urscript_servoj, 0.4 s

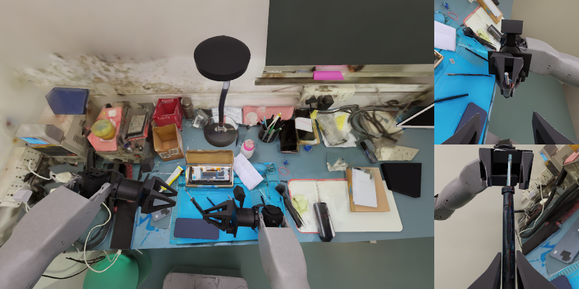R joints -7 -8 11 62 -20 -21 88, 484 -18 178, -1 99 14, 71 11 -69, 14. L joints 17 33 -34 -78 37 38 68, 521 83 235, -9 -95 -30, -69 -16 71, 49. Torso joints -116. Base. Head 0 63. Camera 456 -54 760, 43 3 -90, 6 -100 0
servoj([-0.1177, -0.1428, 0.1919, 1.0809, -0.3481, -0.3643, 1.5404]) # right
rq_move(215) # right
servoj([0.3030, 0.5837, -0.5866, -1.3645, 0.6480, 0.6683, 1.1812]) # left
rq_move(115) # left
set_torso([-0.116])
set_base([0.000, 0.000, 0.0000])
set_head([0.0000, 1.0927])

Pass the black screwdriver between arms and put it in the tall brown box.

servoj([-0.1195, -0.1532, 0.2129, 1.0809, -0.3858, -0.3623, 1.5332]) # right
rq_move(255) # right
servoj([0.3030, 0.5237, -0.6011, -1.3646, 0.6436, 0.6722, 1.1247]) # left
rq_move(112) # left
